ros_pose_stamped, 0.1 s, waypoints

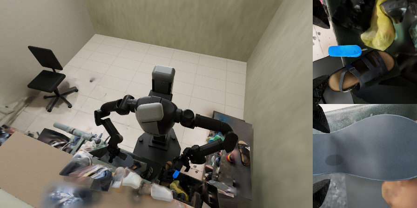R 260 -340 12, 1 -14 -99, 99 -17 4, 92. L 218 270 107, 23 -9 -97, -37 -93 0, 92. Camera 607 169 1533, -57 -16 -81, -26 96 0
right_pose: {position: {x: 0.2601, y: -0.3401, z: 0.0122}, orientation: {x: 0.763, y: 0.643, z: -0.040, w: 0.057}}
right_gripper: {position: 0.0924}
left_pose: {position: {x: 0.2177, y: 0.2704, z: 0.1071}, orientation: {x: 0.974, y: -0.189, z: 0.121, w: 0.023}}
left_gripper: {position: 0.0924}

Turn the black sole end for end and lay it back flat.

right_pose: {position: {x: 0.2547, y: -0.3384, z: 0.0084}, orientation: {x: 0.759, y: 0.647, z: -0.040, w: 0.058}}
left_pose: {position: {x: 0.2178, y: 0.2703, z: 0.1073}, orientation: {x: 0.975, y: -0.187, z: 0.119, w: 0.027}}
left_gripper: {position: 0.0915}
